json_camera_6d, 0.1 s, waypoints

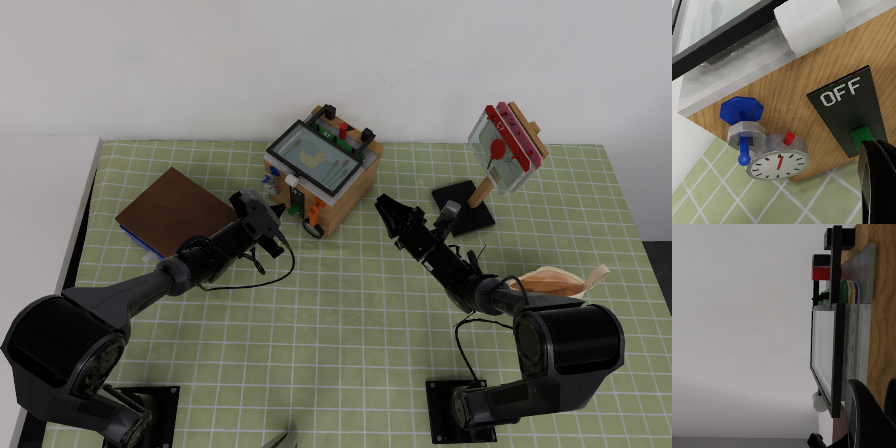R 94 -40 772, -63 -72 30, -6 43 90, 13. L -116 -30 815, 52 -46 72, 59 80 8, 0. Camera 851, 7 -44 -90
{"right": {"position": [0.094, -0.040, 0.772], "rotation": [0.776, -0.546, 0.315, -0.060, 0.434, 0.899], "gripper": 0.013}, "left": {"position": [-0.116, -0.030, 0.815], "rotation": [0.611, -0.386, -0.691, 0.594, 0.801, 0.078], "gripper": 0.000}}

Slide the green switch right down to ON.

{"right": {"position": [0.094, -0.040, 0.772], "rotation": [0.776, -0.546, 0.316, -0.060, 0.435, 0.898], "gripper": 0.015}, "left": {"position": [-0.122, -0.027, 0.807], "rotation": [0.619, -0.389, -0.682, 0.593, 0.801, 0.081], "gripper": 0.040}}
